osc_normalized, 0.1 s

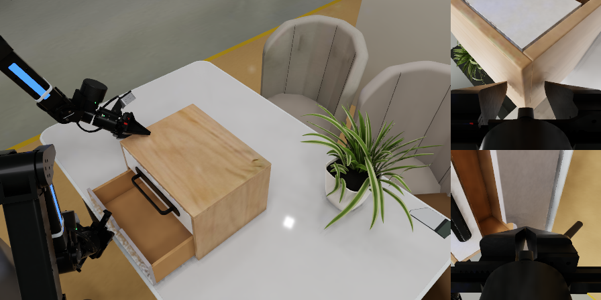R 219 -15 94, 68 30 -67, -70 2 -71, 0. L 454 143 195, 63 -58 -51, 5 69 -73, 52. Camera 58 -623 956, 49 51 -71, 72 -69 -1

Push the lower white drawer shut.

[0.000, 0.000, 0.000, 0.000, 0.000, 0.000, 1.00, 0.002, 0.002, 0.001, 0.000, 0.000, 0.000, -0.19]
